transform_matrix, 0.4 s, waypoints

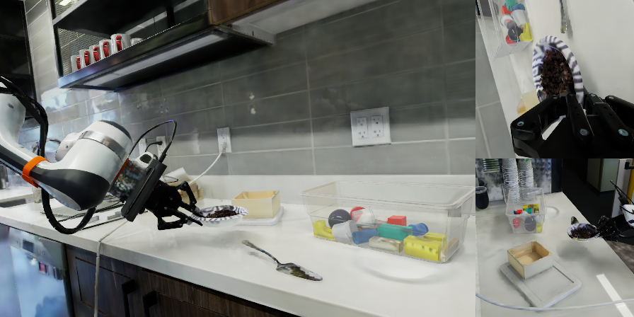R 543 25 76, 65 -47 -60, -49 35 -80, 12. Camera 16 -514 266, 79 61 -6, 60 -79 -9
matrix: -0.580 -0.487 0.653 0.543 -0.815 0.346 -0.465 0.025 0.001 -0.802 -0.598 0.076; gripper: 0.012

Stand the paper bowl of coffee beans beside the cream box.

matrix: -0.493 -0.521 0.697 0.613 -0.870 0.294 -0.395 0.164 0.001 -0.801 -0.598 0.084
